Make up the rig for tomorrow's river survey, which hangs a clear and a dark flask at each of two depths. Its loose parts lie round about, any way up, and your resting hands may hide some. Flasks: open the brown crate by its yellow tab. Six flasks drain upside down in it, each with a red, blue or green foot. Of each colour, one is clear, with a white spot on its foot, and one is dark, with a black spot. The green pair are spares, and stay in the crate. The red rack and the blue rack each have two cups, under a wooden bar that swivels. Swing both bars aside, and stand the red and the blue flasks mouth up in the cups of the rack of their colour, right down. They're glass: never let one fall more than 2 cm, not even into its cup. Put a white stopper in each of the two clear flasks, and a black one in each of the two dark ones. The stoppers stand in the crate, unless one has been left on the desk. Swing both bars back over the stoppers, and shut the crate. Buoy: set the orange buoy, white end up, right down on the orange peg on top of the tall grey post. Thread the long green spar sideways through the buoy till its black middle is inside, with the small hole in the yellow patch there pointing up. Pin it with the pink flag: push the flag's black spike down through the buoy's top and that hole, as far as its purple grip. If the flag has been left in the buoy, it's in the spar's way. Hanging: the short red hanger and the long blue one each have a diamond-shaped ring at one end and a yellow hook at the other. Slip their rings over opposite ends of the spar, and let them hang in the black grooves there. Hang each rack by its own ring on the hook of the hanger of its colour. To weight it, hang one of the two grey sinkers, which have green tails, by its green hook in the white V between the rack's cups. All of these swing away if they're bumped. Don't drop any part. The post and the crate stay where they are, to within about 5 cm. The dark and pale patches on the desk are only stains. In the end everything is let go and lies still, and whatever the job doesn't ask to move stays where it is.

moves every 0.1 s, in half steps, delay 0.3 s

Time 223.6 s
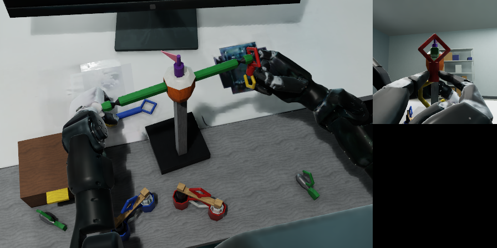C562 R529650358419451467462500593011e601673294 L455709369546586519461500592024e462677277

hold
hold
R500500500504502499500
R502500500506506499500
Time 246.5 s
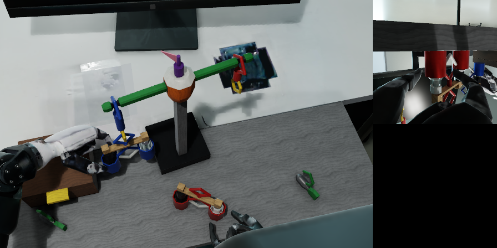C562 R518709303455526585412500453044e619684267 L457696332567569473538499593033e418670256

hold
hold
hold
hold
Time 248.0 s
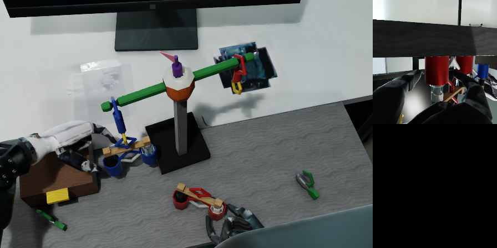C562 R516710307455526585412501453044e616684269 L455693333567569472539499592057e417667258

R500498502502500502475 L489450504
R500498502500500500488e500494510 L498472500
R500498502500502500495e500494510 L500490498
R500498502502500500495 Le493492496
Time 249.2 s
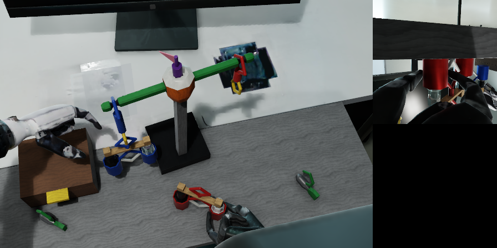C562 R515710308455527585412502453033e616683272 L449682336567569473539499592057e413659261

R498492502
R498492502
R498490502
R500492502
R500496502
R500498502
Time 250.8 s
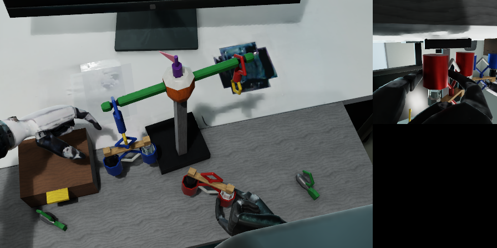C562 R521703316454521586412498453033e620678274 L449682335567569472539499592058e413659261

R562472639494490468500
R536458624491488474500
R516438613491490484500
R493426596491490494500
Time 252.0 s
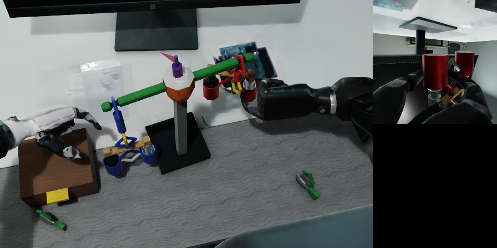C562 R531677363438527574424504435033e612652302 L449682335567569472539499592058e413659261

hold
hold
R500500498
R501500494500502502500
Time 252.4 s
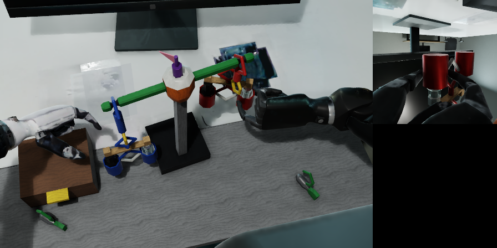C562 R530679360436525573425501434033e614655300 L449682335567569472539499592058e413659261

R502504488
R507506485
R509508484
R509508486
R509512486
R509514486
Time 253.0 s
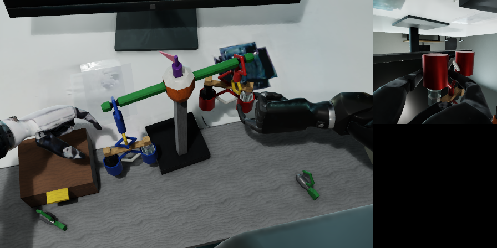C562 R530680357436525573425501434033e615656298 L449682335567569472539499592058e413659261

R509516486
R509518487
R504518491
R501518494
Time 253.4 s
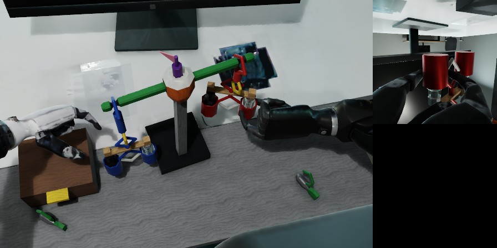C562 R531681355436525573425500434033e617657296 L449682335567569472539499592058e413659261

R501518496
R500518498
R501520496
R501520496
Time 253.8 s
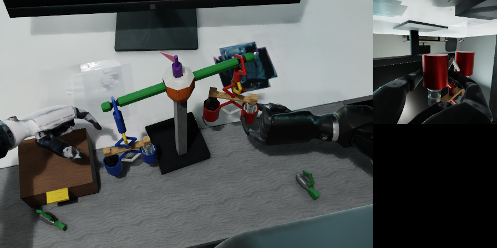C562 R532683353437524573424500435033e618658295 L449682335567569472539499592058e413659261

R501520496
R501522496
R499520496
R499516496
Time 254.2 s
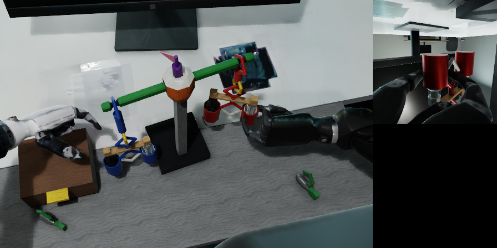C562 R532685353437524574424500435033e618659295 L449682335567569472539499592058e413659261

R501514496
R501512496
R501512496
R503512496
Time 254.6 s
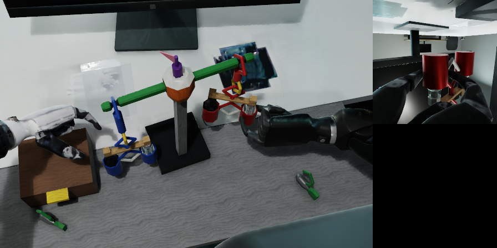C562 R532685354437523574424500435033e617660295 L449682335567569472539499592058e413659261

R503510496
R500506498
R500504500
hold
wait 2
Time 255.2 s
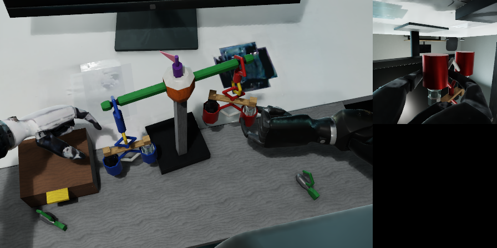C562 R532686353437523574424500435033e617660295 L449682335567569472539499592058e413659261

hold
R500500500500500500537
R500500500500500500537
R500500498500500500520
R500500500500500500505
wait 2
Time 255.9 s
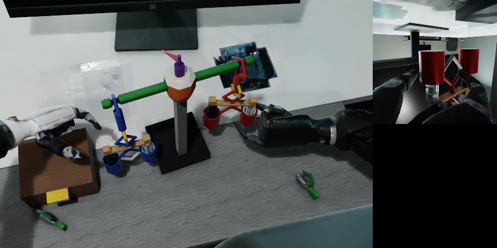C562 R532686353437523574424500435057e617660295 L449682335567569472539499592058e413659261

hold
R513494486
R526490475
R533488466
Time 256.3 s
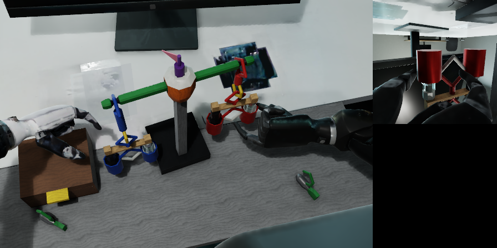C562 R532686353437523574424500435058e617660294 L449682335567569472539499592058e413659261

R539490469
R563498450494506499464
R588510430490510498464
R604530419485512493483
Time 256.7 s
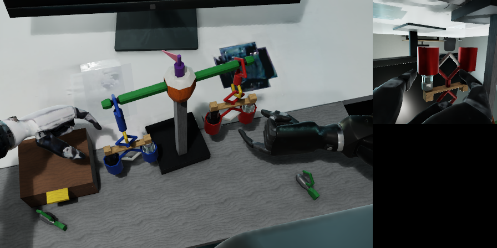C562 R535685348436524573425501434058e623658291 L449682335567569472539499592058e413659261

R608544418482512490500
R603554417482512488500
R599560414482510486500e559478412
R592566410483508484500e548484412
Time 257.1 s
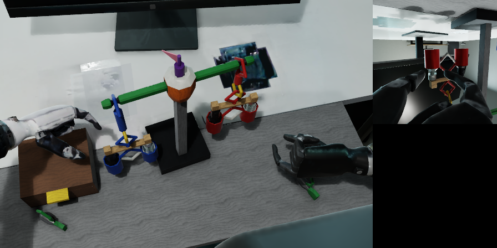C562 R548687335439529574422498437025e635655280 L449682335567569472539499592058e413659261

R588570410483510484500
R569572422482508486500
R555572438484506489500
R523560476489504492500
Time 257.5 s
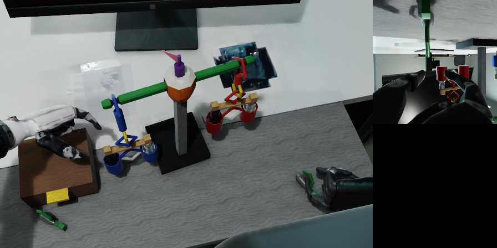C562 R565697320447540574418499442025e645651266 L449682335567569472539499592058e413659261

R499548506493502494500e485544493
R487524514e484538497
R490504510
R496500501
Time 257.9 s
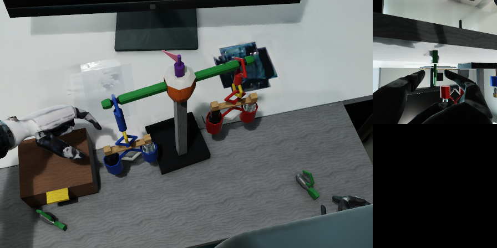C562 R573709311452550572417500445025e648650259 L449682335567569472539499592058e413659261

hold
hold
R498506510 L493498482502504511500
R492514519 L485494462502506521500
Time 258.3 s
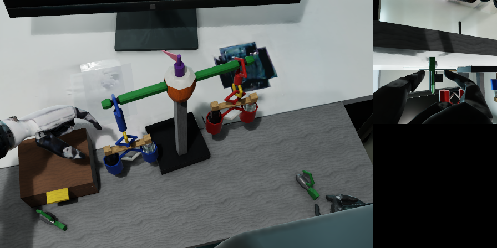C562 R571711313452550572417499445025e646655259 L449682335567569472539499592058e413659260

R490514520 L474494438505508534463
R483510521 L469502420506510542463
R484508517 L469514412510512551484
R484510517e484526507 L471522412513512558500e450466427
R488506510e487522502 L481532421517514558500e459472432
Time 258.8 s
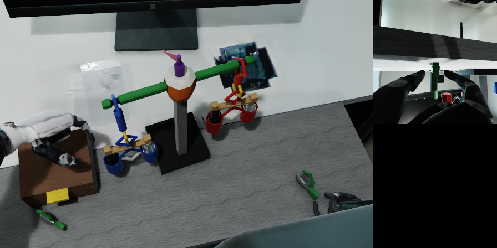C562 R571713316453550572416500445025e644657260 L447680328555579473542502591034e408657255

R493500507 L486538430523514560500
R498500502502500502476 L499546445527512557500
R500500500502500502476 L510552451530512553500
L518550461535508548500
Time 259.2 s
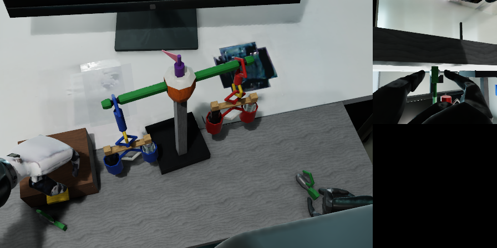C562 R569714318452550572417500445025e642660261 L442684314517597481547509588024e400653243

L521548466538504544500
L519546467535498538500
L517550467530494533500e553612450
R500490502 L507550467526490534500e563618439
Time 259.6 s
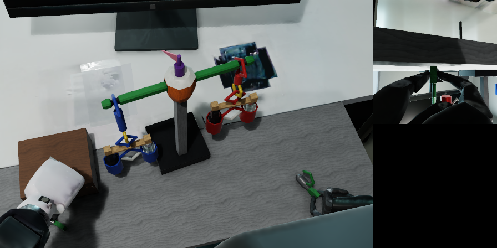C562 R569715318452550572417500445007e642661261 L439690309477597508546504589024e400658234

R499480504 L501558464522488533500
R501468504 L500562459517492538500
R501458504 L502564458512498543500e560570424
R489438512502504500498 L508566461506506542500e551554429
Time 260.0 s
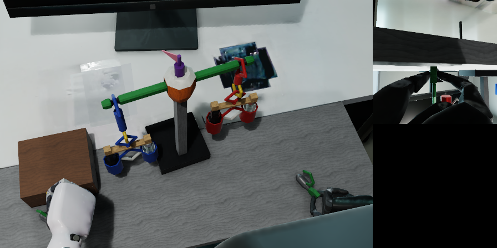C562 R569714318452550572417500444007e642661261 L439695306449581531542492591024e408674226

R476422518502508502498 L509570465501508537500
R435438530501512504498 L494564478496506528500
R402464541501518504498 L481554492494504517500
R372476539501518506498 L484530499498502508500
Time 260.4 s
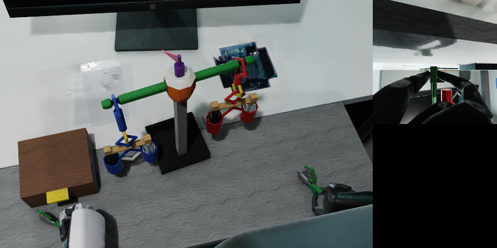C562 R568707319453550573415499447007e644658261 L439703301428557540544493589024e417686215

R359474531500514508498 L492510500e509506486
R357470530501510504498 Le511508486
R359466533504508503498e408532594 L496502497
R386466550e421502596
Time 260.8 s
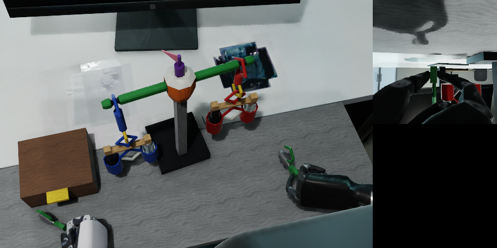C562 R553702327466551579408500460007e638662268 L438711299424550542548499588024e418687211

R415470566505496503498
R458478555
R481484525
R491490502
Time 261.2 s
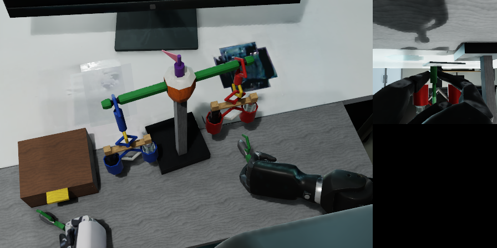C562 R531700334470551580406500465007e624669281 L437711299424550542547499588024e419687209

R496498499
R496498497
hold
hold
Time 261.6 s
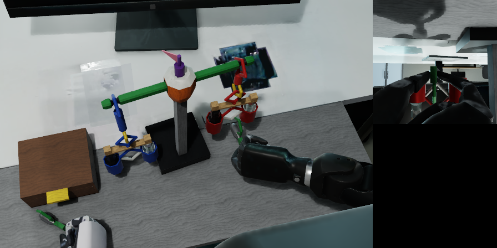C562 R528697340470549582406500466007e619668286 L437711299424550541547499588024e419687209

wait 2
R496498501500502500498
R494496501502506500498
R491496506
R489496512e494472527
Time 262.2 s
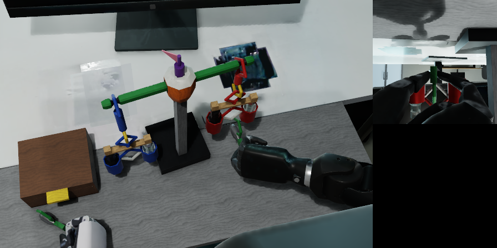C562 R528697339470549582406500466007e619668287 L437711299424550541547499588024e419687209

R491498516e497464534
R495494524
R498490528
R495492524
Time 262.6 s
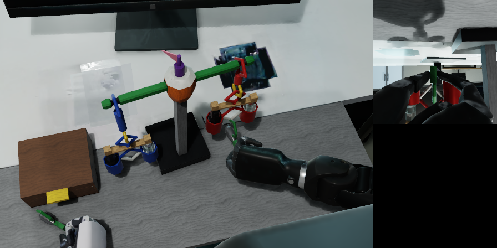C562 R525698339470550581406498466007e618668288 L437711299424550541547499588024e419687209

R497502516e494482517
R498508510e497484516
R498510508
R500506510
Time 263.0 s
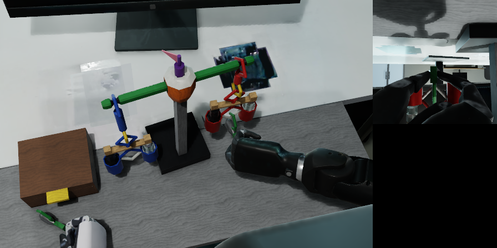C562 R525697343472549582405500468007e617664292 L437711299424550541547499588024e419687209

R499506506
R499508504
R500510502
R500512502
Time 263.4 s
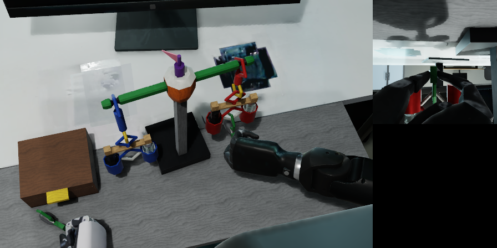C562 R525699344472550582405500468007e616663293 L437711299424550541547499588024e419687209

R500510500e499496504
R500510500e499496504
R502508500
R503502505
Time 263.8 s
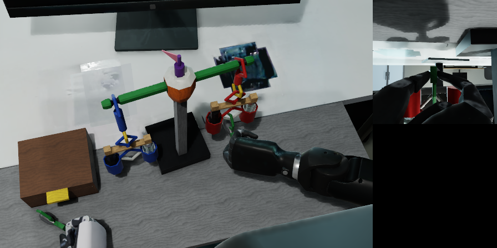C562 R524701345472549582405500468007e615663293 L437711299424550541547499588024e419687209

R502502502
R502502502
hold
R504502501
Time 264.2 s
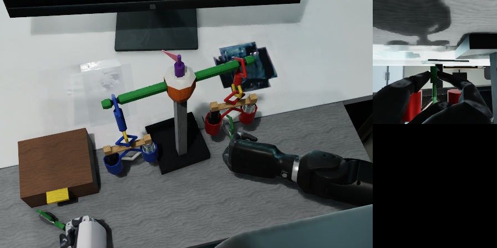C562 R524702344472549582405499468007e615663294 L437711299424550541547499588024e419687209

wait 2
R500502500500498500538 L495506505
R500502500500498500538 L489514512500498498500
R507492485498500500523 L483516513
R513478468500500500505 L481510513
R517468455500500502540 L480508510e506504491
R522468451500502502540 L480508510e509506487
R521444466491512523535 L485506503
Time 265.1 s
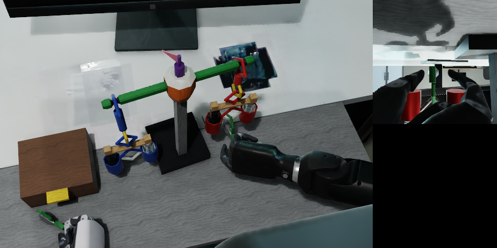C562 R525701343471549582406499467033e616663293 L435714300424550541547500588024e419688209

R518418483483522542519 L496506499
R529410508483528552510 L500504498498500498475
R541418520483530552500 L500502500500500498475e510508490
R562428527486532550500 Le513510488
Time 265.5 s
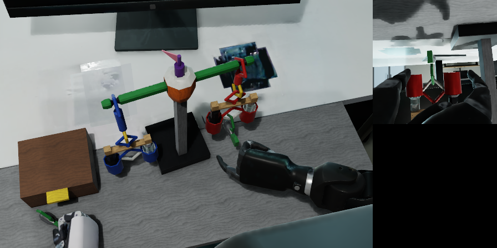C562 R527692335470549581405489471080e622661290 L432714302423549541547499588024e420688209

R574432527488532549500e532532433 L500504498
R578446520490526539500e528536430 L500504498
R577462514491524533500
R562476504493518525500 L498490498
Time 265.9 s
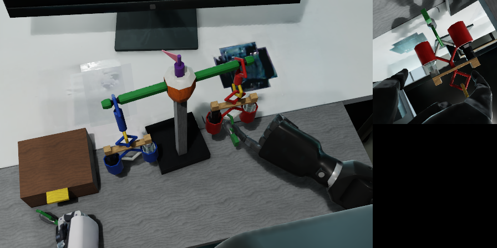C562 R535675340469547583412454494084e628663282 L432714302424550541547498588007e421689208

R553482502496514520500 L500480498
R532488502500508510500e498532461 L500468498
R514496501e486540469 L500454502e494496501
R502502498 L506456473503504496499
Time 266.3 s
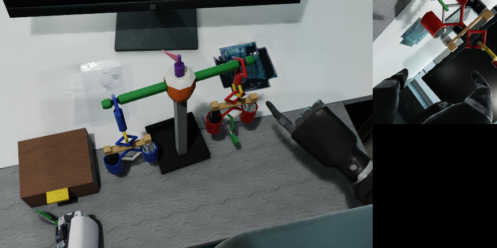C562 R547667343471545585424436508084e632668273 L432714302424550541547499588007e421689207

R502504498 L512462439506508493499
L546486444505528497499
Re488522487 L578500467505548503499
Re484524487 L598498501507556507499
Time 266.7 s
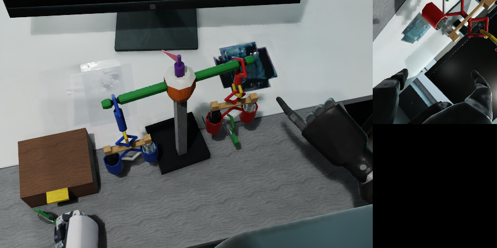C562 R550665343472544585426433510084e631672268 L434707299426552543548497588007e420688205

L597488524506556509499
L603486545504554509499
L605488558502550509499
L605492578499542504499e514522601
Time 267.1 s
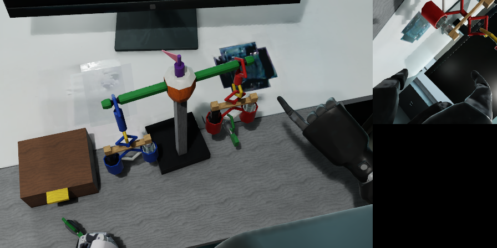C562 R551665343472543586426433509084e630674267 L450707294442550565573495569007e417684200

L604494592498536500499e527524618
Re491514494 L566484607501524496499
Re491512494 L528478614503514496499
L503478578504504501499
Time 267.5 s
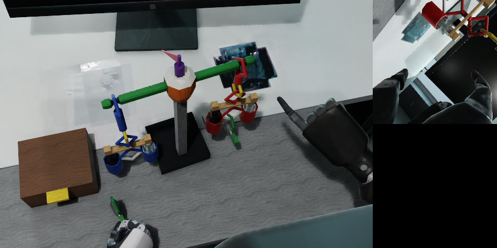C562 R551665343472543585426433510084e630675266 L469708304463549579590500543007e416685214

L498480538506500501499
L504486509
L504494503
L502494502
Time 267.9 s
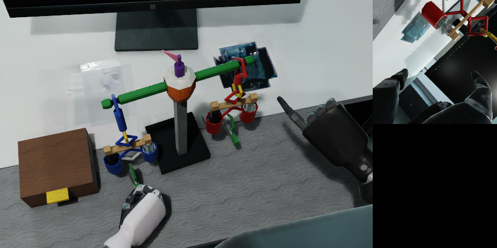C562 R551665343472543586426433509084e629676266 L474707320469550581593500536007e419686230

L504494503
L504496501
hold
hold
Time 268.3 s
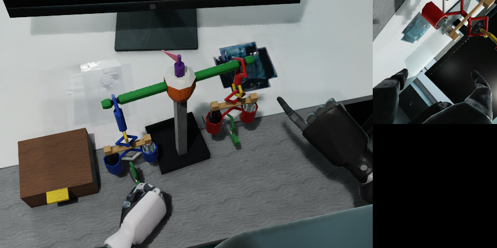C562 R551665343472543585426433509084e629676266 L474707320470550581594500535007e419686230

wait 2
L500498502500506500499
L499496504502510502499
L494494507504510503499
L490494508504508503499
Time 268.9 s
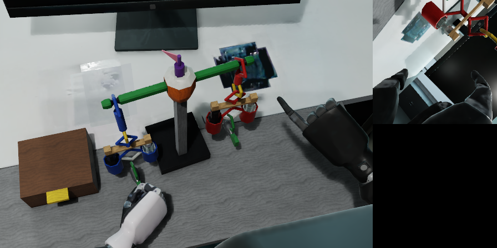C562 R551665343472543586426433509084e629676266 L475706320471550582594499534007e419686230

L489494512e484480517
L488496518e487482522
L487496522
L487496522
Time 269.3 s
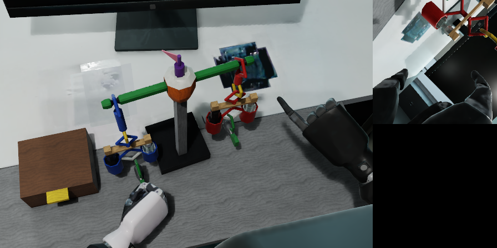C562 R551665343472543585426433509084e629676266 L476705321477549584596498527007e418684232

L490496520
L490496520
L493502515
L494508509
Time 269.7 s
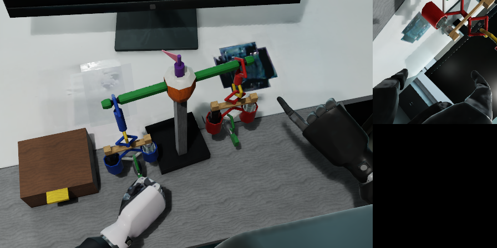C562 R551665343472543585426433509084e629676266 L475705324477549584596499527007e416682234

L495512505
L497512505
L497510504
L500512502
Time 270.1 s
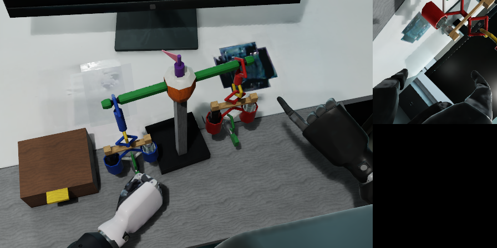C562 R551665343472543585426433509084e629676266 L473706326477549584596499527007e416681236

L500512500
L498512500
L498512500
L498512500
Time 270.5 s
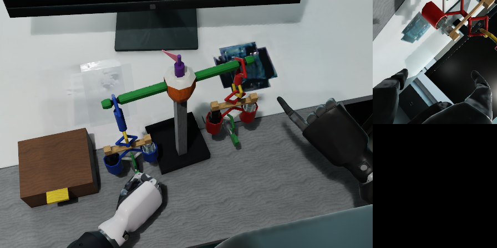C562 R551665343472543586426433509084e629676266 L473708327477548584596499527007e417682236

L500508500
L500506500
L498502500
hold
